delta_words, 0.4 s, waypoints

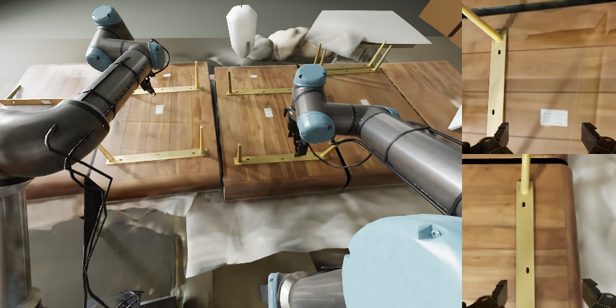R 263 602 435, 17 99 1, 10 -1 -100, 87. L -328 595 754, 15 97 20, 13 18 -97, 87. Camera 878, 3 84 55, 100 -4 0

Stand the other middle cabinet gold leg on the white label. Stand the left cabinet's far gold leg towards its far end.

R up 3 near 1 tipaway 0 open 1 L left 1 down 1 near 4 tipnear 1 open 1
